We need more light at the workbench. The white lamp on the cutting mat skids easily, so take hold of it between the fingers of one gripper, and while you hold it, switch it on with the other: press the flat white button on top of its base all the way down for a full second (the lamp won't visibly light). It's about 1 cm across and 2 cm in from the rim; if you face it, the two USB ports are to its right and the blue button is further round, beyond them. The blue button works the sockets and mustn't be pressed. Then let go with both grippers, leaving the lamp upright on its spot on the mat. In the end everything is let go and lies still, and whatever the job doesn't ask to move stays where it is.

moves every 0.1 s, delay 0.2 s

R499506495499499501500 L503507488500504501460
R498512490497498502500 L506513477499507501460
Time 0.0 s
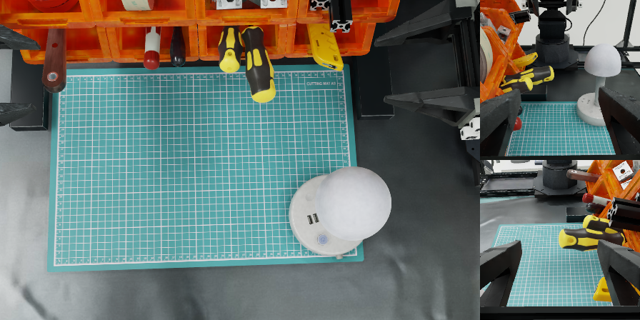C579 R540629299401514495495503600056 L455625293600500502502497400057

R498515482496496504500 L523516467500509505460
R499515476495496507500 L539516464501509509477
R503510472495497509500 L552514470502506511493
R507506471494499509500 L557512476503503511500
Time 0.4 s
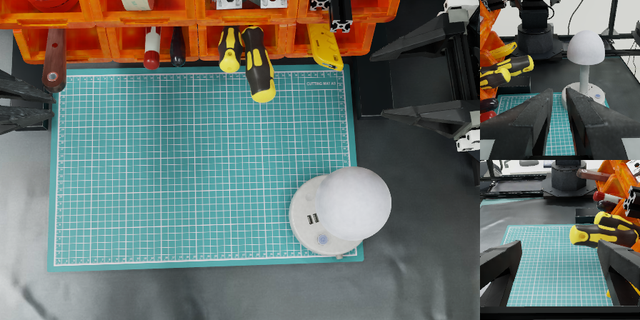C579 R540633293401508490490504599056 L462632284599509493493498400000

R511506472493500506500 L557516483503501510500
R514508472494501504500 L556519485502500510500
R517515471496501499500 L553526489501500509500
R520520471498501496500 L550530491501499509500
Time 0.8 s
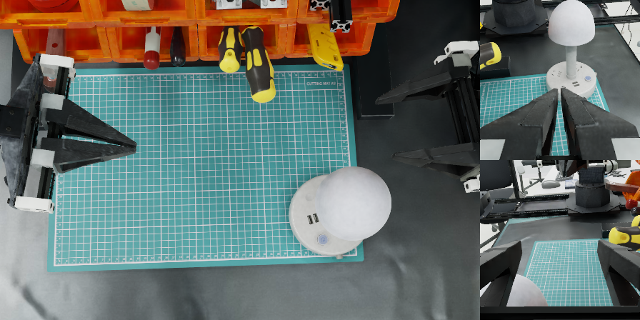C579 R543634284401498487487510599056 L479640278597523491491501400000

R524533470502502492500 L545535493501499508500
R527542469505504489500 L541538494501498508500
R522550475508507490500 L538540495501498507500
R515552482509510493500 L537540495500498506500
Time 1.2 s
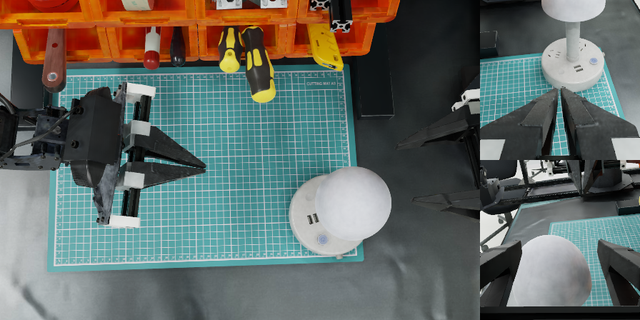C579 R552646271401507489490513599056 L497658276591540493492502400000

R500552493509510496500 L536536495500498505500
R490551497508508497500 L536532496500499505500
R485541501505505497500 L531519496500500503500
R485532502503503498500 L526509498500500501500
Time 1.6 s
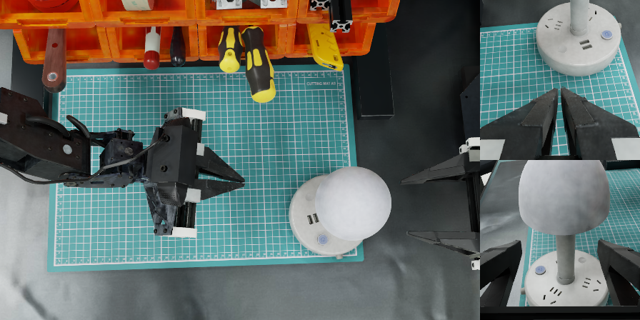C579 R554665267401516500501503600056 L509677274586550496494502400000

R490518501 L517497500
R495506500 L510489502
L506484502499499497500
L506482502499499496500
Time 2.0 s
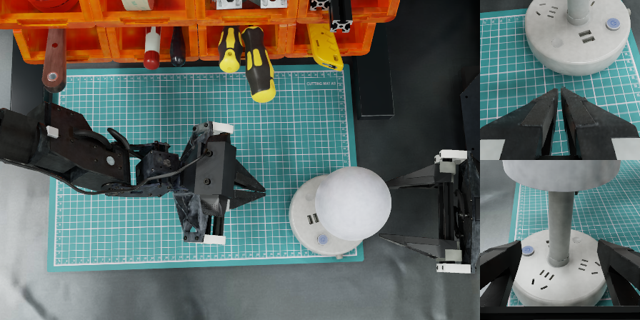C579 R550674267402518503503500600056 L514684273584554495493502400000

L506483502499499496500
L505483502500500496500
L504484502500500497500
L503486501499499497500
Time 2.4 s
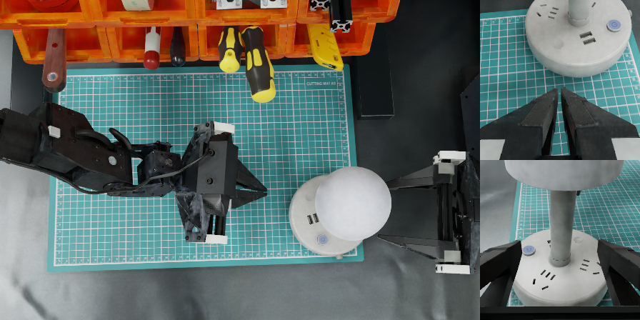C579 R550674267402518503503500600056 L514684273584554495494501400000

L503488500
L501493499
L500497499
hold
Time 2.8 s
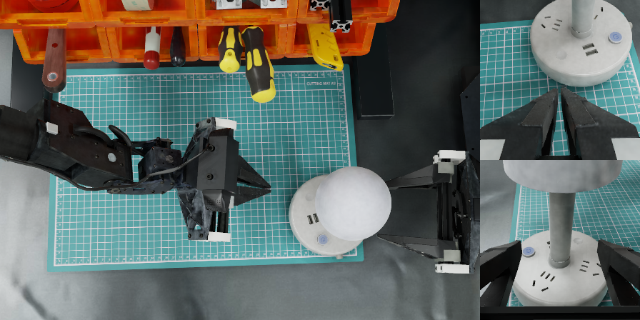C579 R550673267402518503504501600056 L515681274585552496495501400000

hold
hold
R494503502 L505500498
R488506502 L510502498
R478510505 L515505497
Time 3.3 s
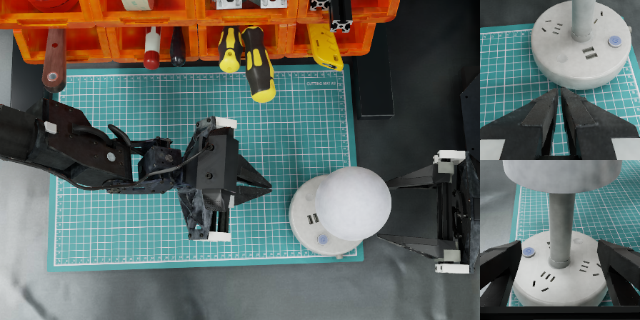C579 R550673267402517503503501600056 L515680274586551496495501400000

R472511504 L518513496
R470510503 L516517497
R471508501 L514517497
R479506500 L510515498
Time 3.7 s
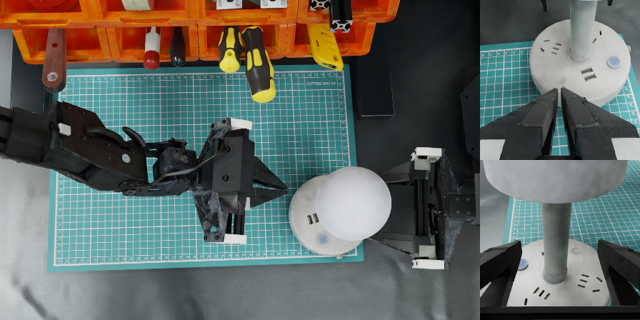C579 R542676269402517504504501600056 L521678273587550496495501400000

R485504499 L507513499
R492503498500499499486 L503512500
R496502498500499499486 L500511501
R499501498500500500491 L499511501
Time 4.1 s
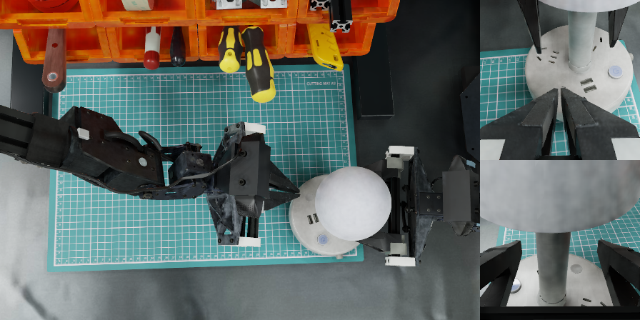C579 R535678269402517504504501600054 L525680272587550496495501400000

R499500498 L499510501
R500501498 L499510501
R500500498 L499507501
L500504501
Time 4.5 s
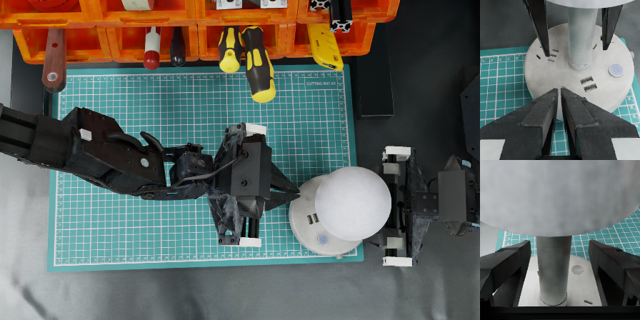C579 R534678269402518504504501600043 L525682272586551496494501400000

R500500498500500500466 L500502501
R500501498500499500466 L500502501
R501501499500499500480
R501501501500500500491
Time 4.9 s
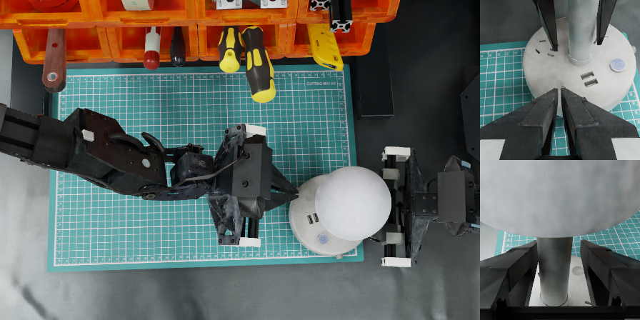C579 R534678269402517504504501600018 L524683273586551496494501400000

R500501500501500500491
R501501500501500499491
hold
hold
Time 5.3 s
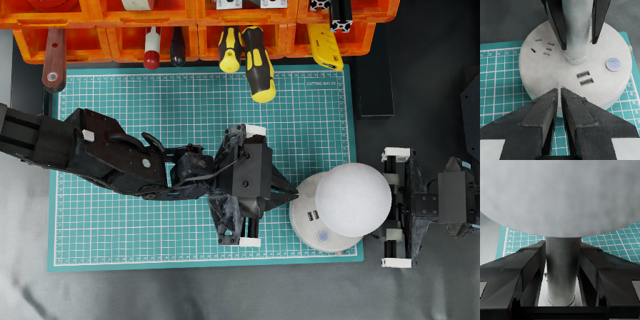C579 R534678269402517504504501600019 L524683273586552496494501400000

hold
hold
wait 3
L506502501
L510506502
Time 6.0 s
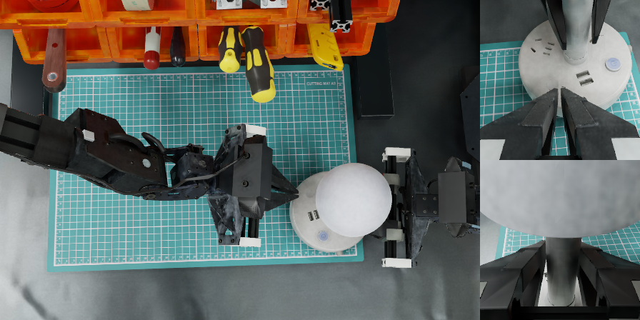C579 R534678269402517504504501600019 L524683273586552496494501400000

L514509503
L514509503
L510509501
L507509501
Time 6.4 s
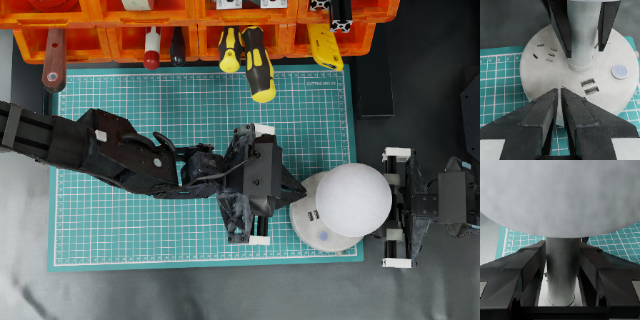C579 R534678269402517504504501600019 L528685273586551496495501400000

L503508500
L502506499
L501506500
L500506500
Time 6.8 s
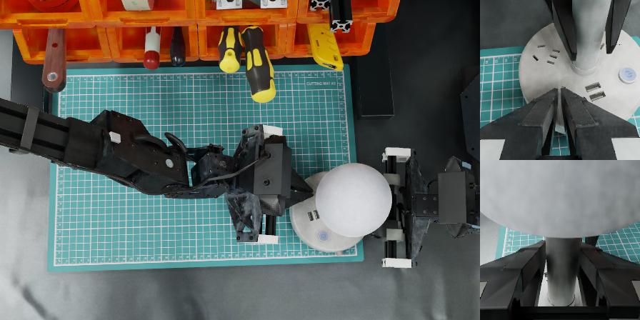C579 R534678269402517504504501600019 L530688274585552496494501400000

L500505500
L500506500
L499506500
L498505500
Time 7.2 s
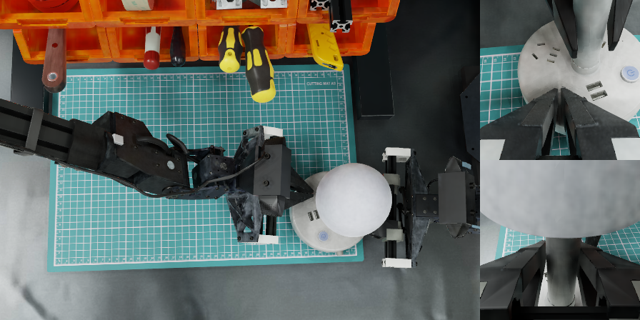C579 R534678269402518504504501600019 L531689274586551496495501400000

L498505500
L498506500
L497506500
L497506500
L498504500
L498504500
L498505500
L498504500
L498504500
L498504500
L498504500
L499503500
L499503500
L498504500
L498504500
L499503500
L499503500
L499503500
L499503500
L499503500
L499503500
L499496500
L499489500
R499500500500500501538 L492483500
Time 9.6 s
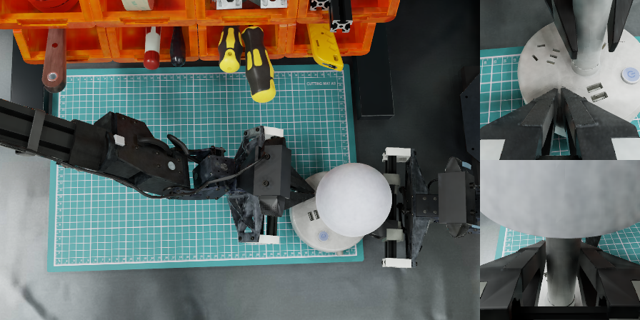C579 R534678269402518504504501600019 L531689274586550496495501400000

R500500500500500500538 L486478500
R499498500498500501527 L478470501
R499497501498500501508 L474464501500501497500
R508495500 L474460500501501496540
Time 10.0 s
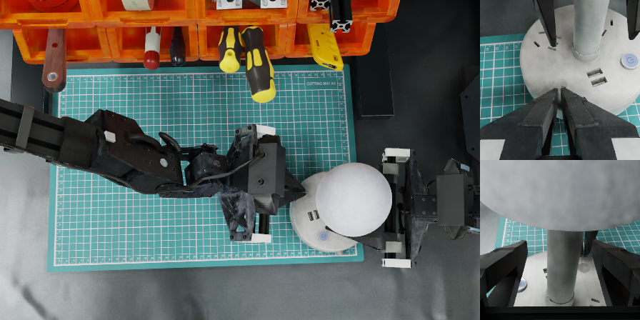C579 R534679269402519504503499600054 L525688274584555496495501400000

R517494500 L476461499500501496540
R531492497 L483467499500501496540
R539491498 L488472497500501496526
R539492498 L494478496500501496513
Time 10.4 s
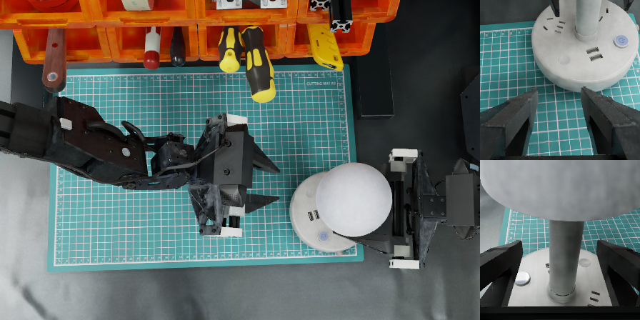C579 R539678268402518503503500600055 L516681276584554496495501400044

R534493500 L499481495500501496500
R520496502 L501483494500501496500
R509497504 L502484495500501496500
R502499505 L502483495500501496500
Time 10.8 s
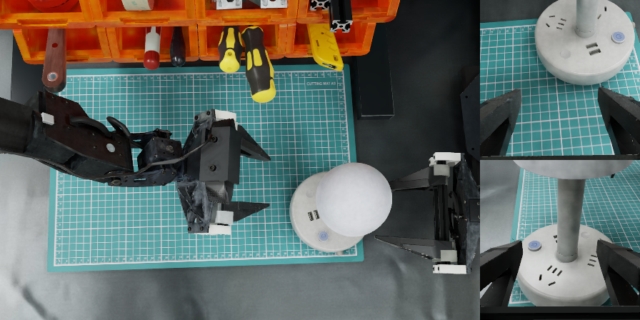C579 R551676266402518502502501600055 L514679276584555497495501400056

R500499504 L502483496500501496500
R500500503 L502486496500501496500
R500499503 L502492497
R500499502 L501497499
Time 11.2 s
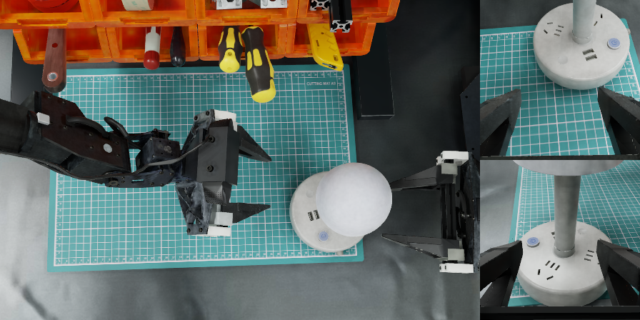C579 R552675267402518503503502600055 L515677275585553496495501400056

hold
hold
hold
hold
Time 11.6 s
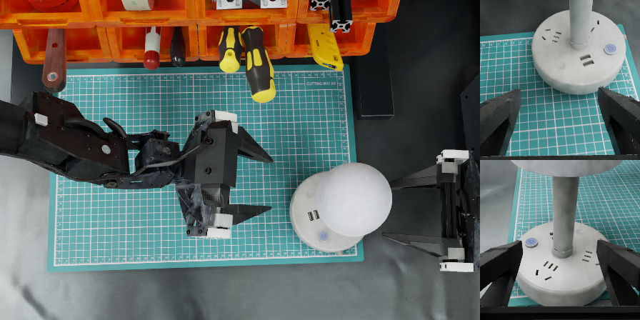C579 R552675267402518503503501600055 L515676275586551496494502400056

hold
hold
hold
hold
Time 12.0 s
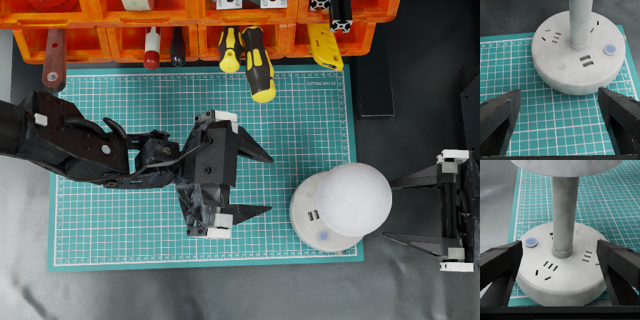C579 R552675267402518503503501600055 L515675275586551496494501400056

hold
hold
hold
hold
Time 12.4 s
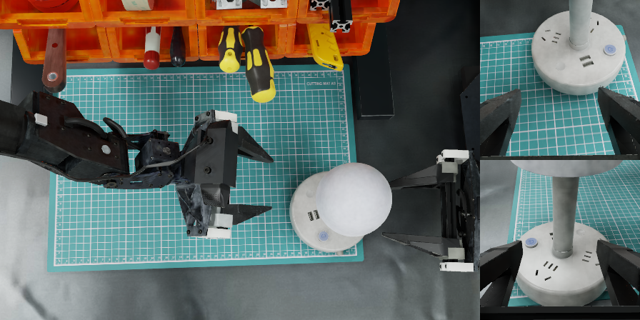C579 R552675267402518503503501600055 L515675275586551496494501400056

hold
hold
hold
hold
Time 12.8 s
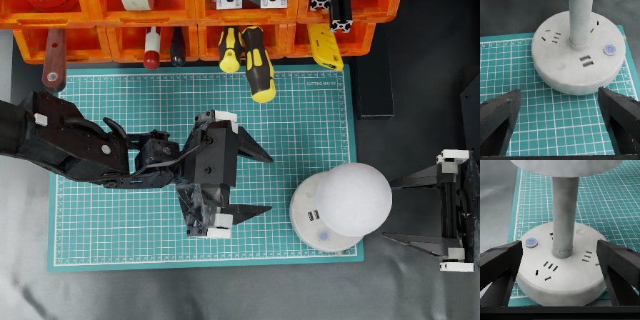C579 R552675267402518503503501600055 L515675275586551496494501400056

done
